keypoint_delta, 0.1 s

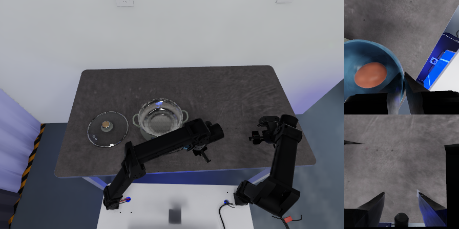R 441 825 385, -3 91 41, 100 0 7, 54. L 121 805 324, 6 98 21, 50 16 -85, 5. Camera 986, 1 85 53, 100 -2 0

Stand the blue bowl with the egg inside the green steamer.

R500500500496500500505500501 L474486527498500505503502496
